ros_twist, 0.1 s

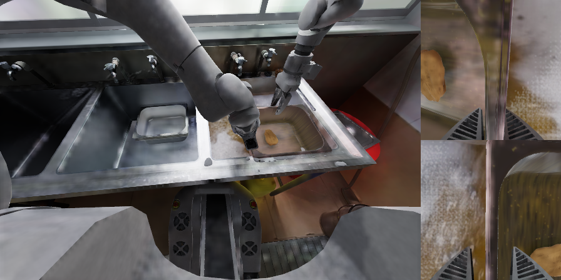R 521 -296 5, -9 -1 -100, -99 -10 9, 48. L 409 -150 -41, 41 -32 -85, -7 92 -38, 23. Base. Head 0 57. Camera 44 25 449, 55 0 -84, 0 -100 0

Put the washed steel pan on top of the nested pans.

right_twist: {linear: {x: -0.012, y: 0.004, z: -0.002}, angular: {x: 0.05, y: -0.03, z: -0.01}}
right_gripper: {position: 0.050}
left_twist: {linear: {x: 0.000, y: 0.000, z: 0.000}, angular: {x: 0.00, y: 0.00, z: 0.00}}
left_gripper: {position: 0.000}
cmd_vel: {linear: {x: 0.000, y: 0.000}, angular: {z: 0.00}}
head: {pan: 0.00, tilt: 0.00}
